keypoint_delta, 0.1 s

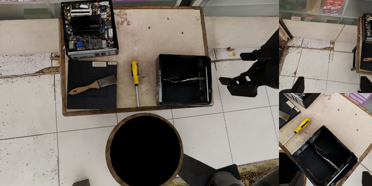R 303 470 133, -29 92 27, 69 0 72, 88. L -333 308 -67, -13 87 47, 97 2 23, 87. Camera 730, 13 98 13, 99 -13 0

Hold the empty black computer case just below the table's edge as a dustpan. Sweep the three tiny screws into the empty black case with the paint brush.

R493571500499493461453500494
